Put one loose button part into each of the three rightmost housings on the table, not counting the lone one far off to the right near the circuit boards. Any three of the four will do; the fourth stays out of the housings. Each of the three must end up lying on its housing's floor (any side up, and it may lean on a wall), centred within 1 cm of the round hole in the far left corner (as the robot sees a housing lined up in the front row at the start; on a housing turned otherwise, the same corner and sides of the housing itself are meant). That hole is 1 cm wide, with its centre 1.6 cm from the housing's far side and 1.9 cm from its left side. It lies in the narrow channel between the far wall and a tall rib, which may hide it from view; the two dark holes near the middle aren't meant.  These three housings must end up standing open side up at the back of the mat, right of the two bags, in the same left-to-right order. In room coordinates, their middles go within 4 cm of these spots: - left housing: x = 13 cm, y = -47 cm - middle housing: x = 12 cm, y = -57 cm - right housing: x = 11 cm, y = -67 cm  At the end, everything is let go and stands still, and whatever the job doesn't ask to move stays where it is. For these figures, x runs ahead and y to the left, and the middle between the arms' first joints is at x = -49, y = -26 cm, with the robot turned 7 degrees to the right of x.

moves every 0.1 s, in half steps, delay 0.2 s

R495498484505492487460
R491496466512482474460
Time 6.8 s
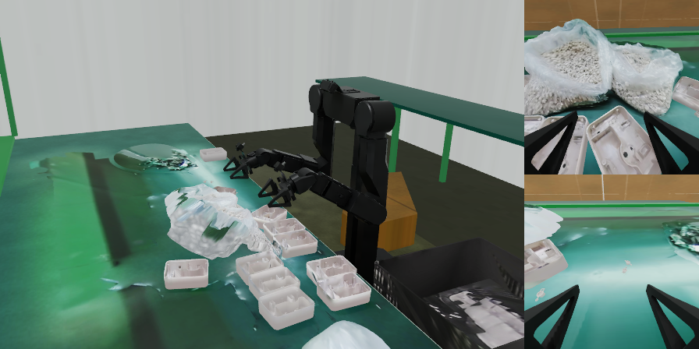C520 R465677743412535467465499594099e568689795 L506664638413537467466503594099e613688664

R477474458512480477460
R475476457512478477462
R482490454514478474478
R482496458518480476493
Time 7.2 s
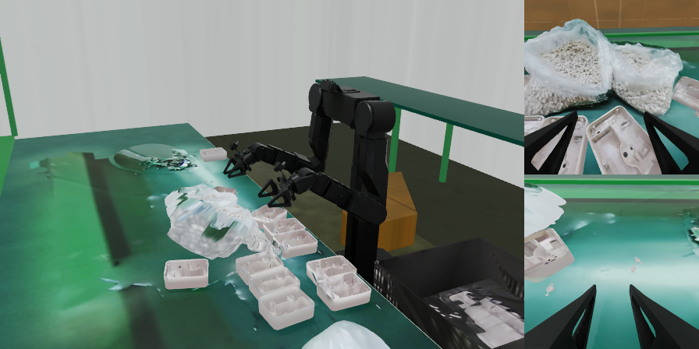C520 R464677737427556461453501588033e557687793 L506664638413537467466503594099e613688664

R481494456518478476500
R482496458519478474500
R479494459520480476500
R481496460522480476500e405454494
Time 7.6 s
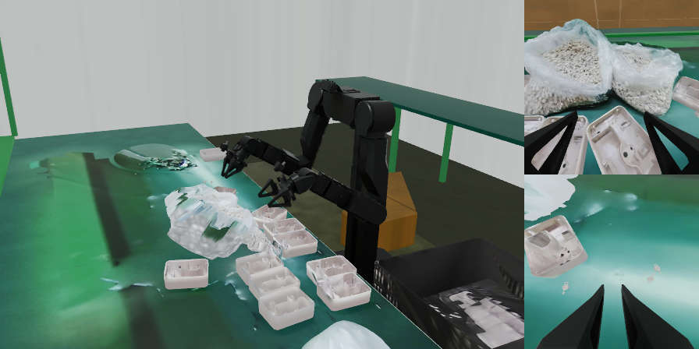C520 R462676729447575461441500580025e539682791 L506664638413537467466503594099e613688664

R482498458522478476500e358398564
R477498467528478478500
R469504490540478485500
R477502472531480480500
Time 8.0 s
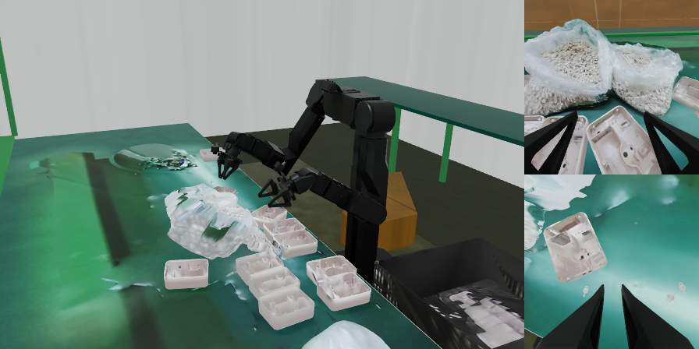C520 R460674720468588465429502570025e517667792 L506664638413537467466503594099e613688664

R487506461532478479500e396358478
R478504474535482482500e413360464
R465500485536486488500
R470502479534486484500
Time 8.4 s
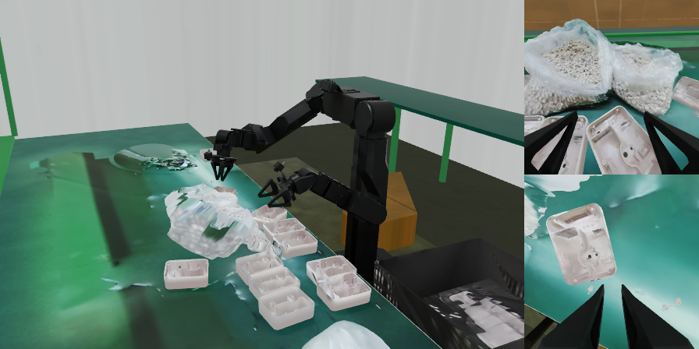C520 R459673711488597480418502558025e495639793 L506664638413537467466503594099e613688664

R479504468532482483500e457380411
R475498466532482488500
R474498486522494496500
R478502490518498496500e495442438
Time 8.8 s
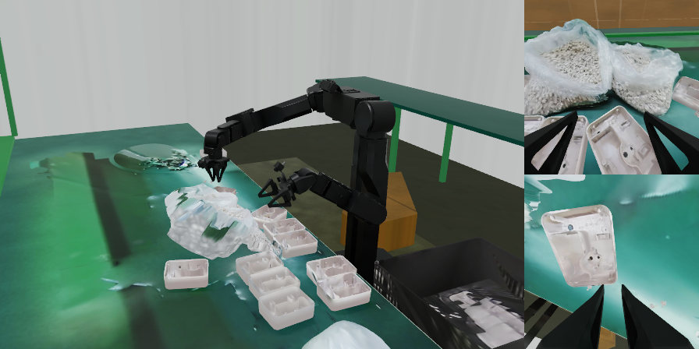C520 R456672705502600500411502545025e486617780 L506664638413537467466503594099e613688664

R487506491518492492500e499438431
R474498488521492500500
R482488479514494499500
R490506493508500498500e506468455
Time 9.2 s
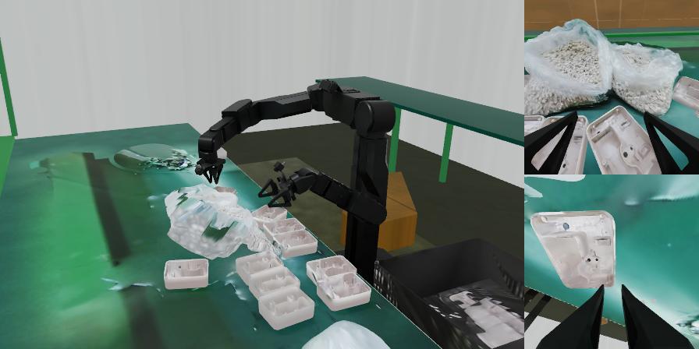C520 R454672702506599512408500539025e484606767 L506664638413537467466503594099e613688664

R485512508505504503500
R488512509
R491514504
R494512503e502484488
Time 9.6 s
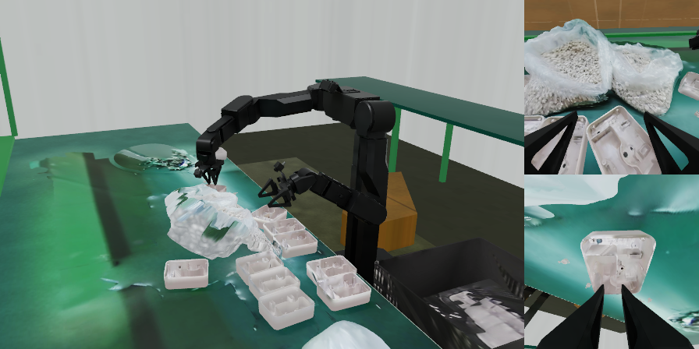C520 R454673701507598516408501539025e485601760 L506664638413537467466503594099e613688664

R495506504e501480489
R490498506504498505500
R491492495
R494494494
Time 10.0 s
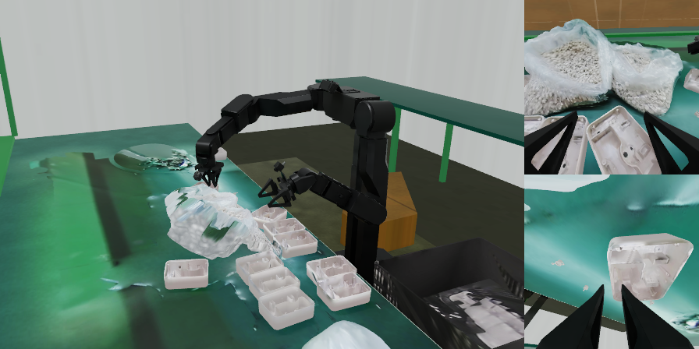C520 R454676702508598517408501539025e485600759 L506664638413537467466503594099e613688664

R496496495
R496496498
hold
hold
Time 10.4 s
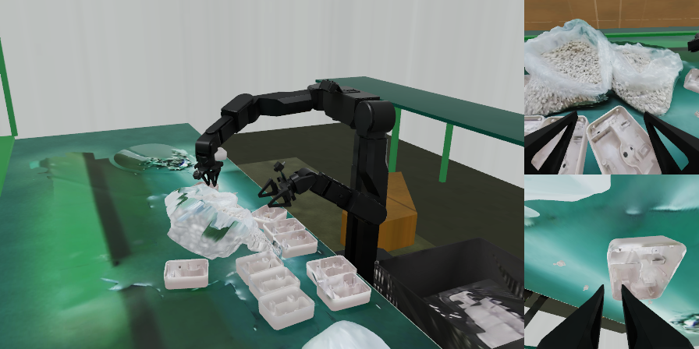C520 R453675701508598516408501539025e486600759 L506664638413537467466503594099e613688664

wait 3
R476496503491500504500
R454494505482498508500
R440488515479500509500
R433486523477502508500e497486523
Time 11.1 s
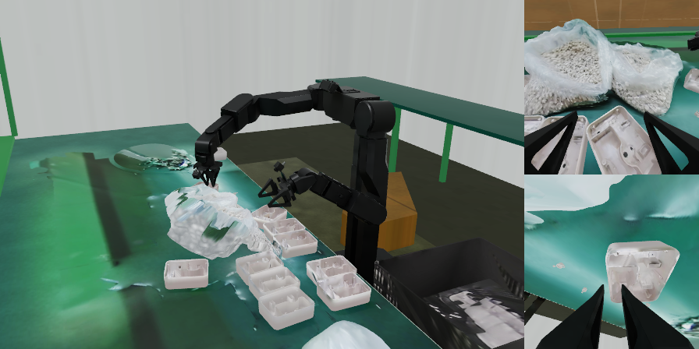C520 R450675700504599511407500536025e485599759 L506664638413537467466503594099e613688664

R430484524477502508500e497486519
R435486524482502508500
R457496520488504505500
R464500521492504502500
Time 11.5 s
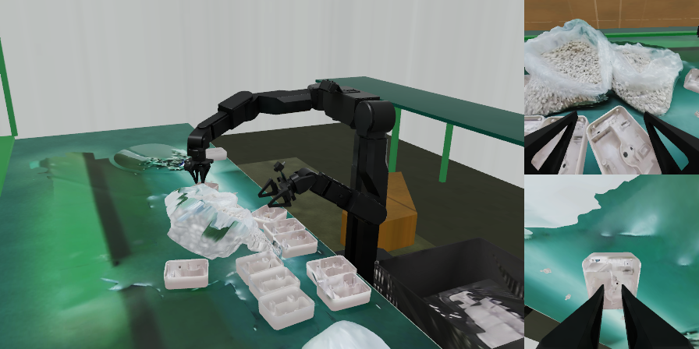C520 R438672701498600494405500533025e485598762 L506664638413537467466503594099e613688664

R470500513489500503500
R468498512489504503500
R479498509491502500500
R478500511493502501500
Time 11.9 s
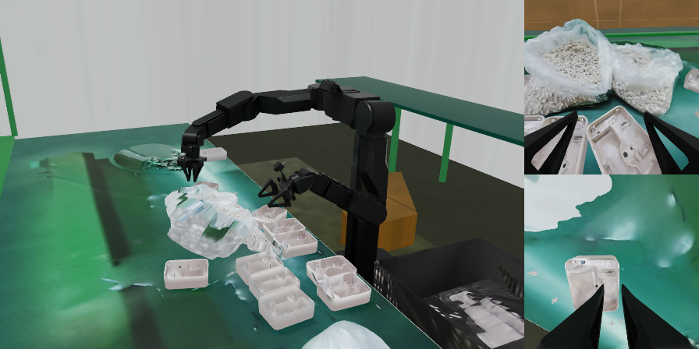C520 R432671703494599487405499532025e485597762 L506664638413537467466503594099e613688664

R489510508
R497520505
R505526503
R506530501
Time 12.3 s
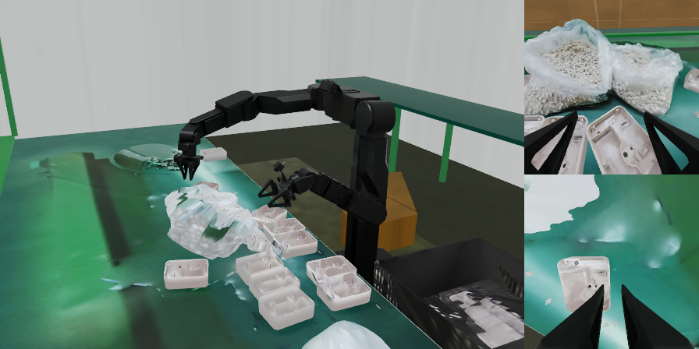C520 R429670704492599485406498533025e485598762 L506664638413537467466503594099e613688664

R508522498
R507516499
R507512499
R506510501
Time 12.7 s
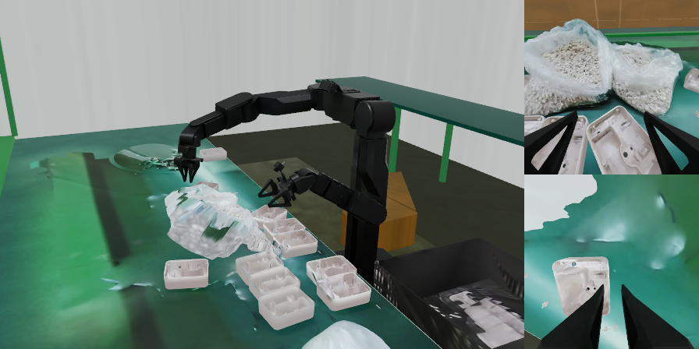C520 R429673704493599485406498533025e485599762 L506664638413537467466503594099e613688664

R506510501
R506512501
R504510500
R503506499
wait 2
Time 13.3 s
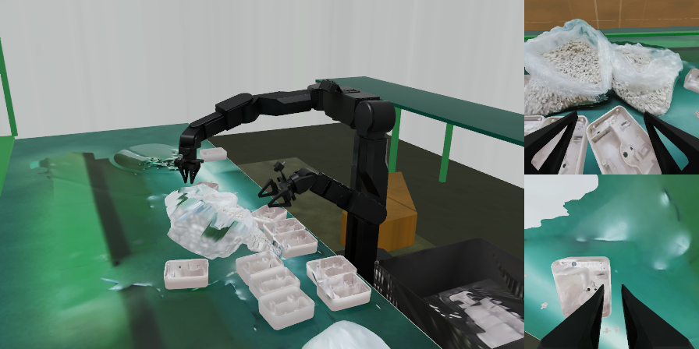C520 R429674705494599485406499533025e485600762 L506664638413537467466503594099e613688664

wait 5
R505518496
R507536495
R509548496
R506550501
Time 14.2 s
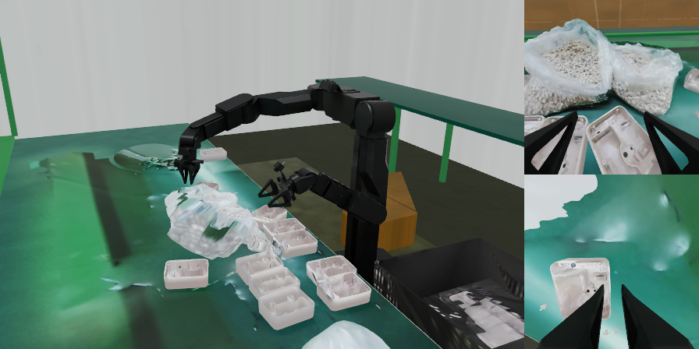C520 R430676704493598484406499533025e485602761 L506664638413537467466503594099e613688664

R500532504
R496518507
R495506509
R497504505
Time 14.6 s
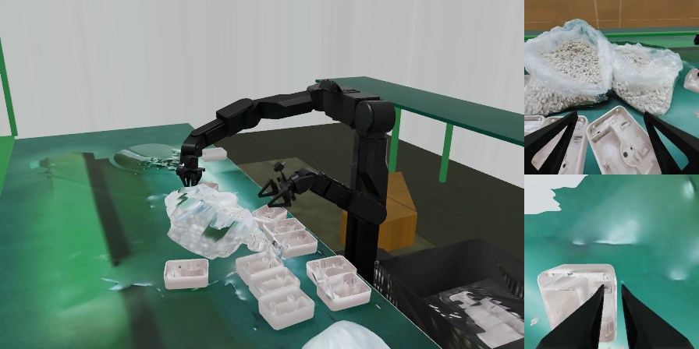C520 R431683703494598483406500533025e486605759 L506664638413537467466503594099e613688664

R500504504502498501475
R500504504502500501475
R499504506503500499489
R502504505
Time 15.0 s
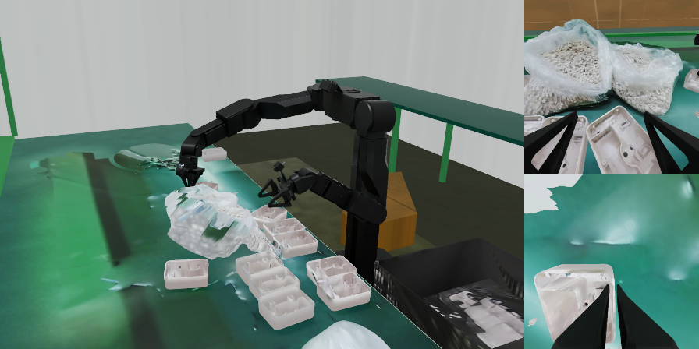C520 R430683703494598483406500533002e486606758 L506664638413537467466503594099e613688664

R498502504
R501502503
R500502504
R501502503
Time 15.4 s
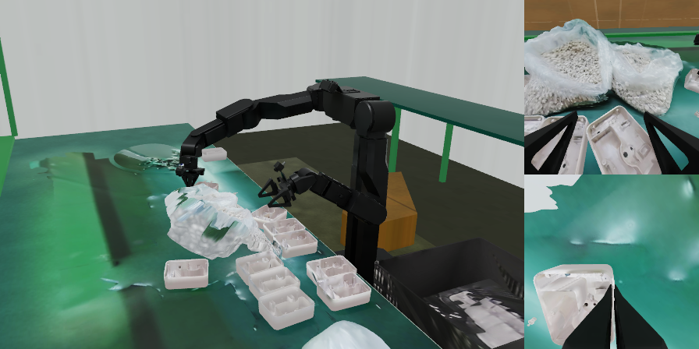C520 R430683703494598483405500533002e486605758 L506664638413537467466503594099e613688664

R501492503
R501482503
R499462502
R501446503
R496450500
R496466495495498502499
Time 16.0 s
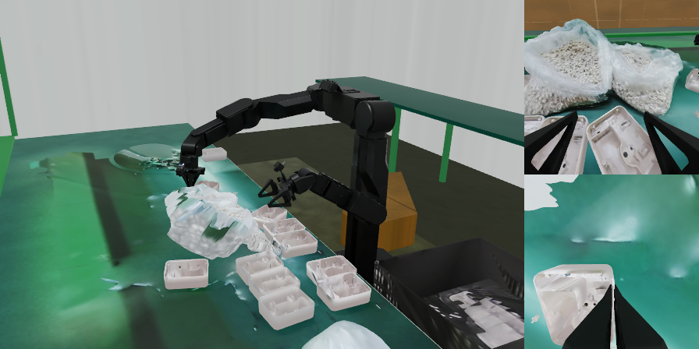C520 R431681704495599486406500534002e486604759 L506664638413537467466503594099e613688664

R504486493
R506490494
R505490496
R504490497
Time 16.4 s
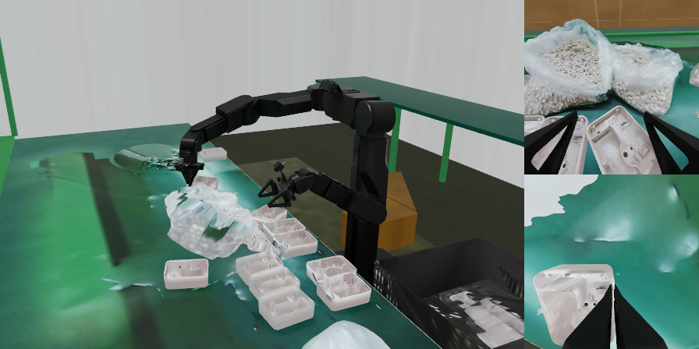C520 R430678704494599485406499533002e485602761 L506664638413537467466503594099e613688664

R501490498
R497490496
R497490496
R497492496
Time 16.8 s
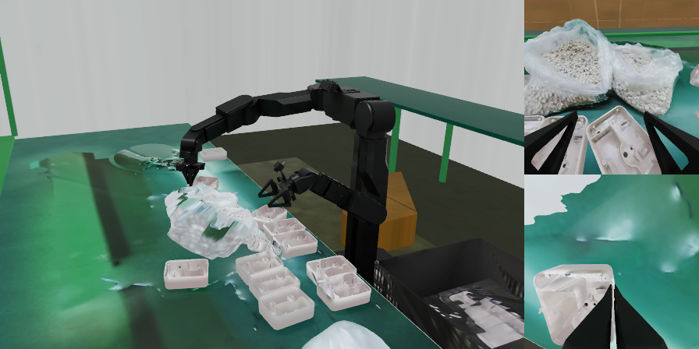C520 R431677704495599484406500533002e485602761 L506664638413537467466503594099e613688664

R498496499
hold
hold
hold
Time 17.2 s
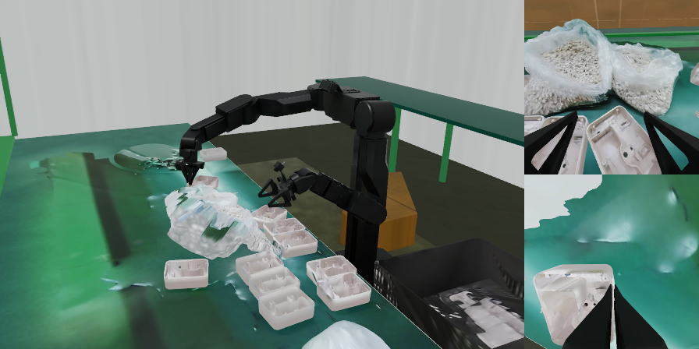C520 R430676704494599484406500533002e485601761 L506664638413537467466503594099e613688664

R503500511500484500499
R506500522500468500499
R496502537503466504499
R486500547504470505499
R485502549504472505499
R487502545504470505499
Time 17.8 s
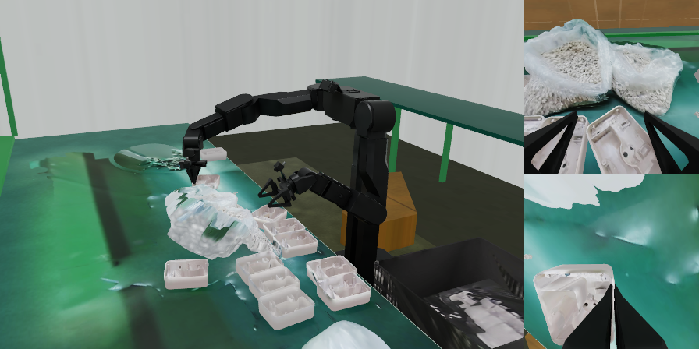C520 R435676706501598481400502504002e485601762 L506664638413537467466503594099e613688664

R491502543505468503499
R490502540505470503499
R494498528504470505499
R496496525504468505499
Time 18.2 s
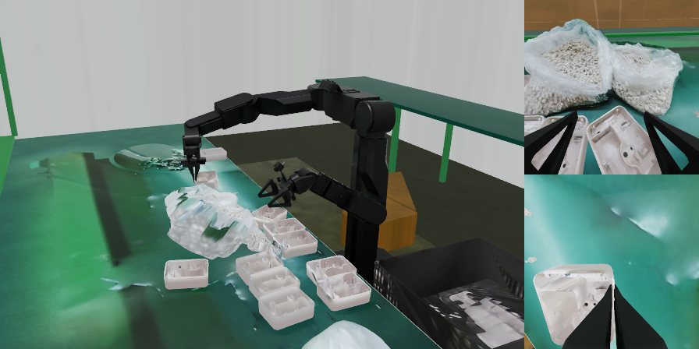C520 R435677714506598482403501478002e485599759 L506664638413537467466503594099e613688664

R497496530503466504499
R498496524503466504499
R501498528506462501499
R506504523504460500499
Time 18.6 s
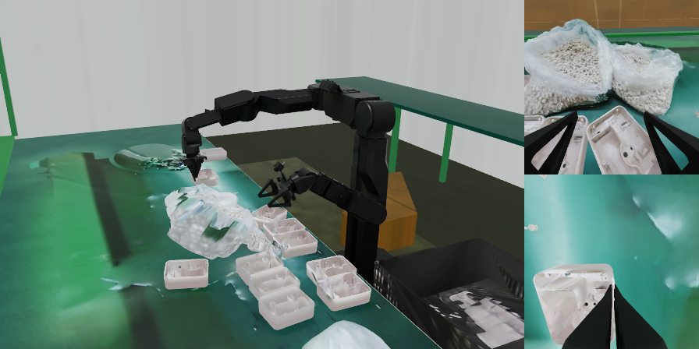C520 R434676720508598482411499455002e487596755 L506664638413537467466503594099e613688664

R503508520506460501499e501496498
R502506526507458499499e498500508
R501508514497464496499
R500516530505462498499
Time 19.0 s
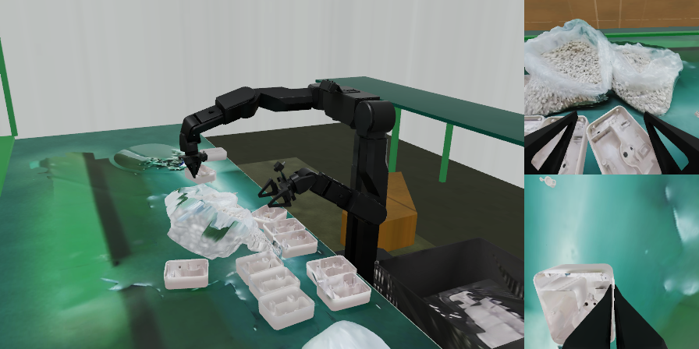C520 R433674724511598486428498431002e487593753 L506664638413537467466503594099e613688664

R494512540507462499499
R489506542506462501499e493500530
R489502542505464503499e491502538
R500510525496468495499
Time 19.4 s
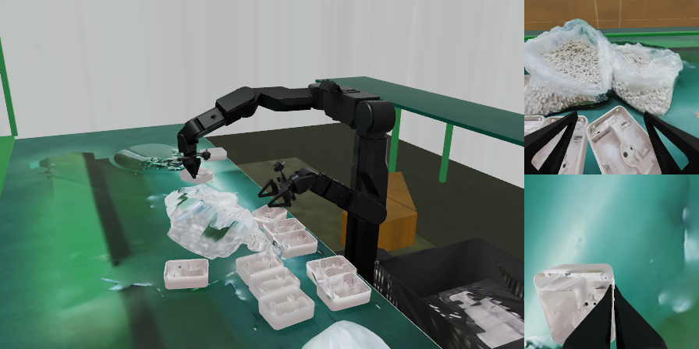C520 R430676730513599494452501412002e487593755 L506664638413537467466503594099e613688664

R500514530504462497499
R495512534504462500499
R493508537504464500499e493510535
R489504546506466501499e492512541
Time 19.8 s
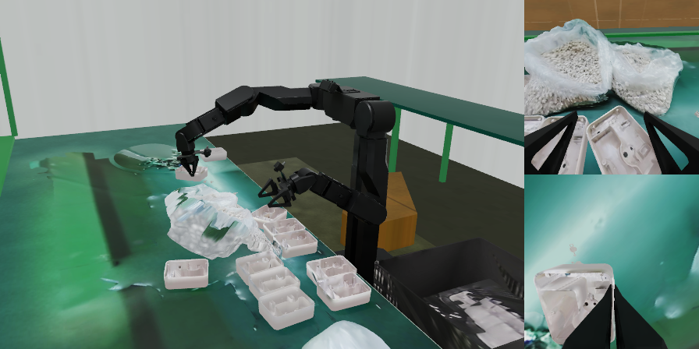C520 R430677732516598493477497403002e485593761 L506664638413537467466503594099e613688664

R496510528496468495499
R498518529504462497499
R499520531505462498499
R494518540505466498499e496524532
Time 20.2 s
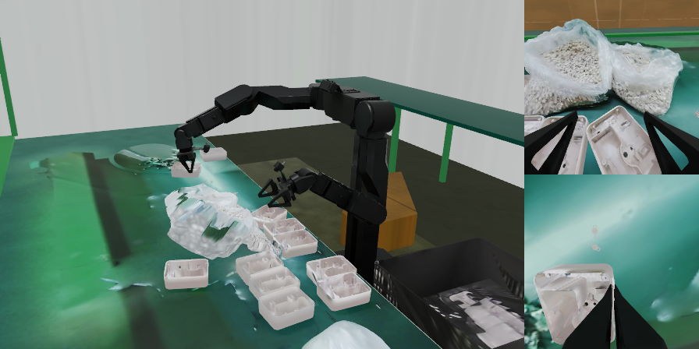C520 R427675738516599498505497400002e484594767 L506664638413537467466503594099e613688664

R491518550507468499499e495528538
R496520532496470495499
R490514535503466499499
R485508537504468502499
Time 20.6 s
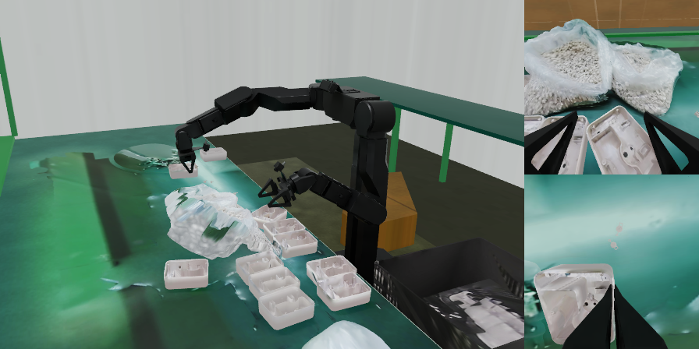C520 R426677744516599504534499406002e484596771 L506664638413537467466503594099e613688664

R487526536504486500499
R494544533506502501499
R500546521507504499499e500540500
R502532513e500530500
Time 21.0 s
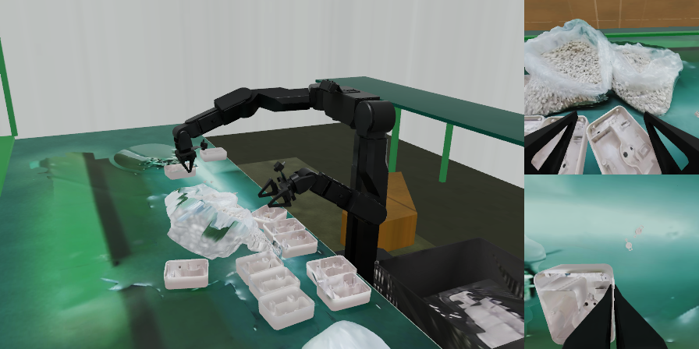C520 R424679747514599505547498412002e484598772 L506664638413537467466503594099e613688664

R500520496
R499514502
R500512500
R502516501
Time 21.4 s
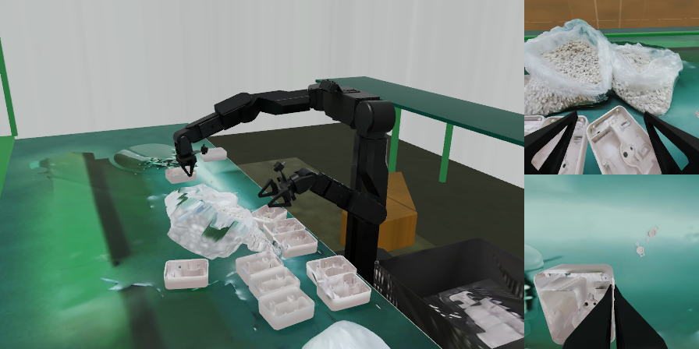C520 R424682749514599508547500412002e484603772 L506664638413537467466503594099e613688664

R502516501501500498525
R502512501501500498525
R502510501502502501518
R504512502
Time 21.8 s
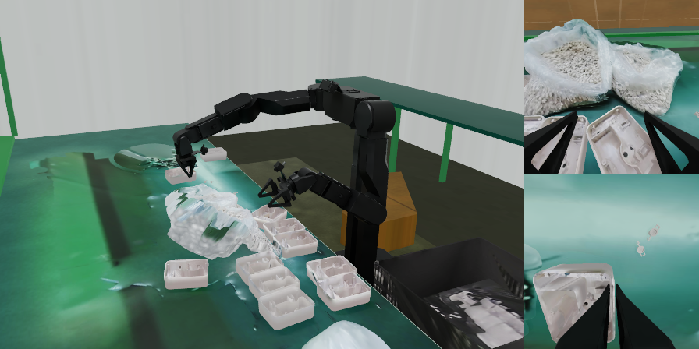C520 R423683749514599507547499412023e484603772 L506664638413537467466503594099e613688664

R506510501
R507510499
R506510501
R504508500
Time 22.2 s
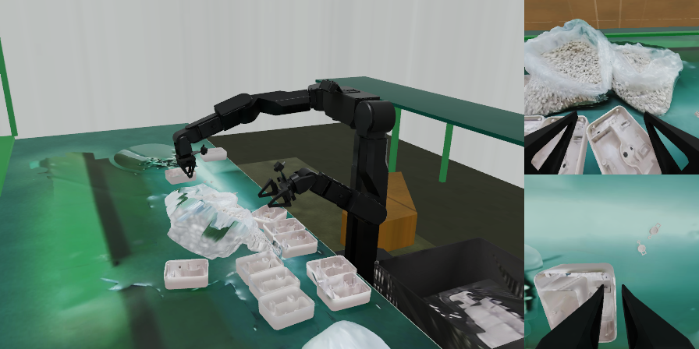C520 R424683749514599507546500411026e484603772 L506664638413537467466503594099e613688664

R502504501
R499490502
R499478502
R498452499
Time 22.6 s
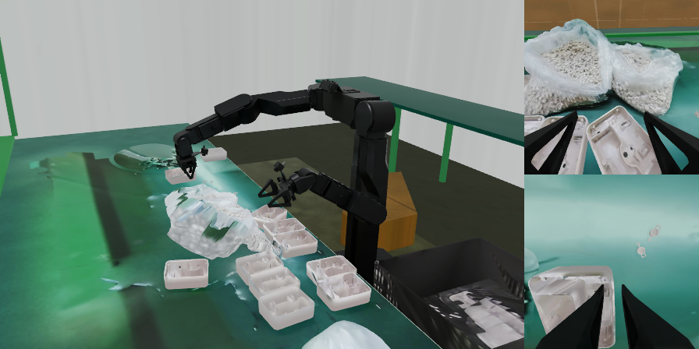C520 R424684748515599508546500411026e484603772 L506664638413537467466503594099e613688664

R494426503
R488438505
R492472502
hold
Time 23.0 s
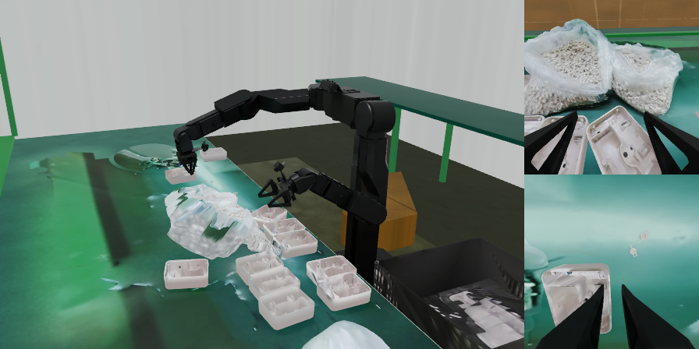C520 R424675748514599507546500411026e484599774 L506664638413537467466503594099e613688664

R501502503
hold
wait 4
R519504499497512505500 L502504508504510488460
R538508493494526511500 L505506516508520477460
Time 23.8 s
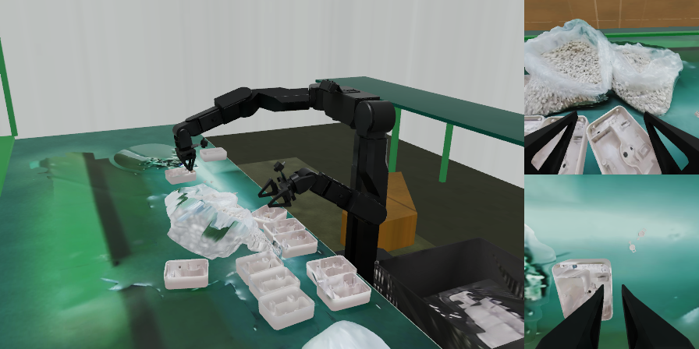C520 R424675748514599507547500412026e484596777 L506664638413537467466503594099e613688663

R559506488493522508500 L507494508504522475460
R555494478493522510500 L506484506501522478462
R557494465492520511500 L506486510501522478478
R559498466492520511500 L506492510500520475494
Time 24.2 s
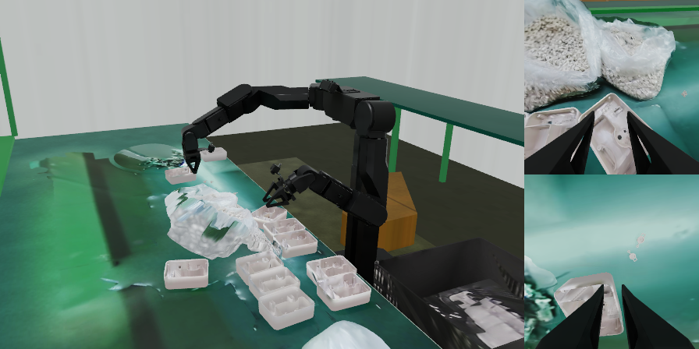C520 R431679750506600504523503403026e484594786 L508668642419557484481501598033e611686656

R558500472492522511500 L502494513499522477500
R555500478493522512500 L500496516500524475500e479462421
R558504477494524511500 L505502512497522471500e480454410
R563510475495524509500 L506506506491524470500
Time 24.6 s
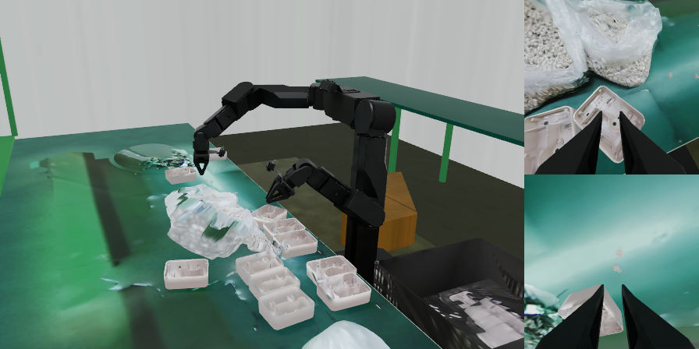C520 R439678747494600502502502400026e485594793 L509668647430571500498498600025e606681644

R541514479495510504500 L503508511495524472500
R518520483494498499500 L505510507492524468500e479384362
R500510496 L510510499488522468500e469372372
R497500496 L509508500486524472500
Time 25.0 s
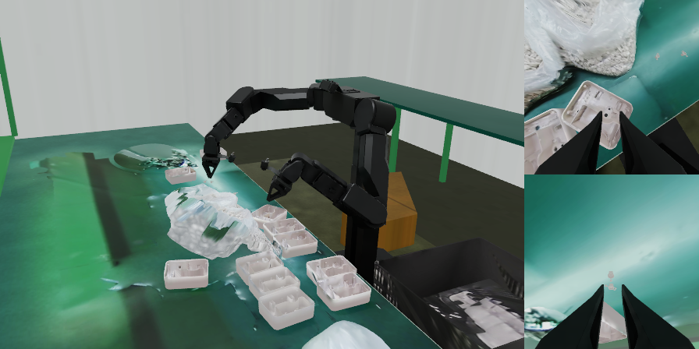C520 R447683744491600502491501400026e486599797 L511669652447584511516497599026e601667625

R496492495 L509512509489524469500
R494492494 L506512510489522469500e445390441
R494492494 L506506497483520473500e444384447
R496492495 L508508493483520473500
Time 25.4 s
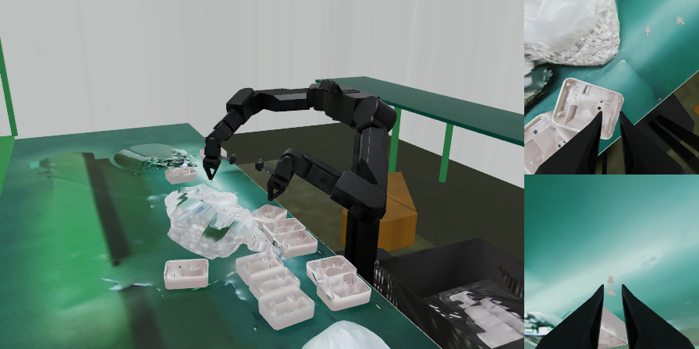C520 R448684744491600502491501400026e486600797 L513670656468594514534498594026e592646608

R495494497 L510512503484522471500
R496496498 L509512505484522471500e435402485
R498496499 L504506500482522474500
L504506493480518478500
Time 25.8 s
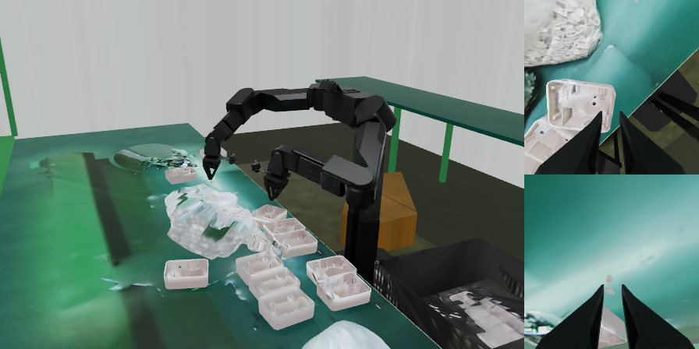C520 R448683744491600501491500400026e486600797 L515671659489599508550498587026e581627603

L503508499488510484500e456440506
L500512504495504493500e472460505
L495512504
L498518504
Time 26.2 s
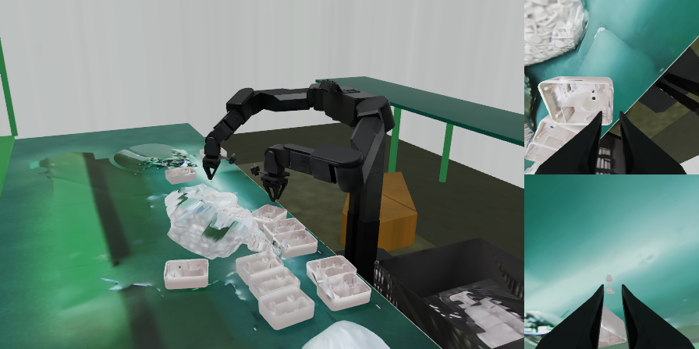C520 R447683744491600501491500400026e486600797 L516672658499600500557501582026e573614602

L498518504e484478505
L497514505e484476505
L496502498
L492498502
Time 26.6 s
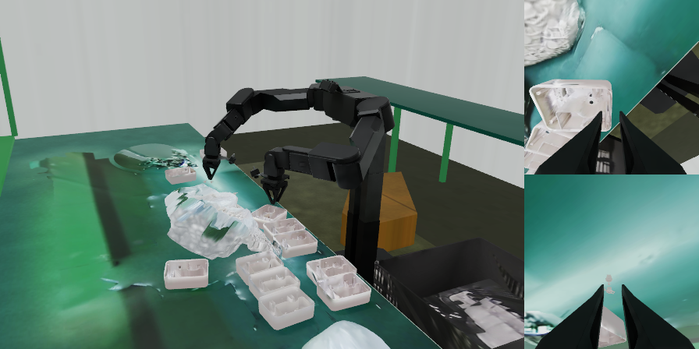C520 R447683744491600501491500400026e486600797 L517676658501600500557499582026e571612602

L494498503
L492498502
L494498503
L495498502
L497498501
L497498501
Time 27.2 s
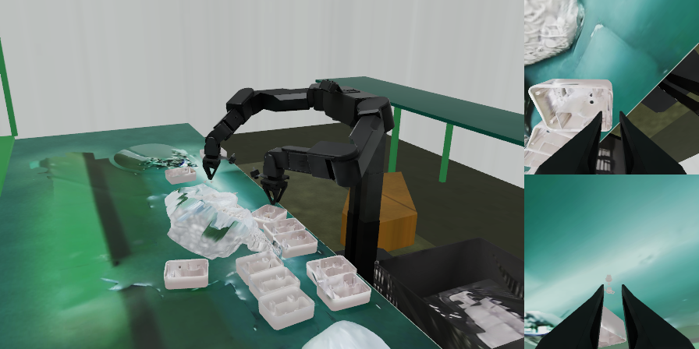C520 R447683743491600500491500400026e486600797 L517676658501600500557500582026e570611603

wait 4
R501514507 L495514504
R504528514 L493528510500502500500
R507532513 L498542508
R509530509 L507550504e479492509
R502518501 L512542499e483480507
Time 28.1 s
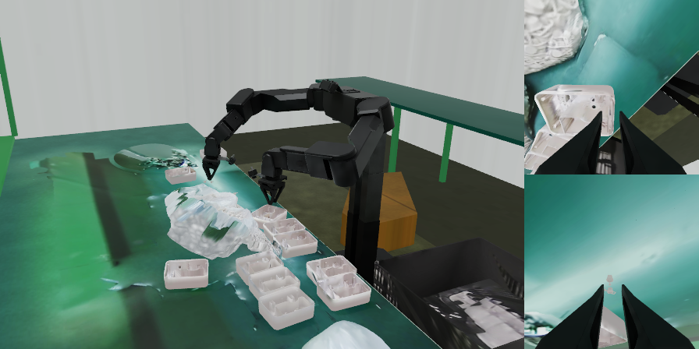C520 R448686745490600500491499400026e486601798 L513677659498600500557501582026e568610604

R498514499 L510520494496502495500
R497514501
R500514500 L502504501
R499510502503500499474 L504504500501500498475e492482502
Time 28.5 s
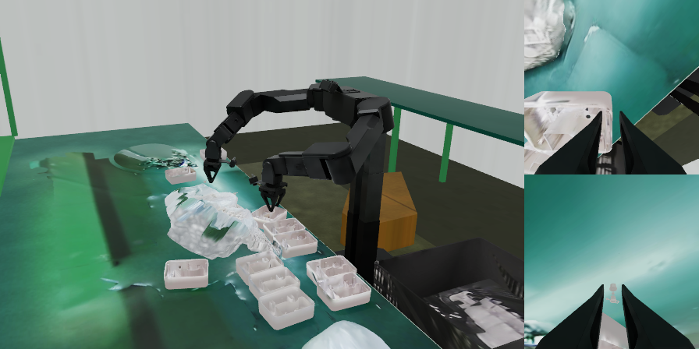C520 R448688745491600500491499400026e486603798 L515683659500600500558500582026e565609605

R498506499502500501474 L504504500501500498475e492482502
R498506499502500501489 L504502497498500499488
R501506498501498498495 L504506500
R501506498501498498495 L504504502
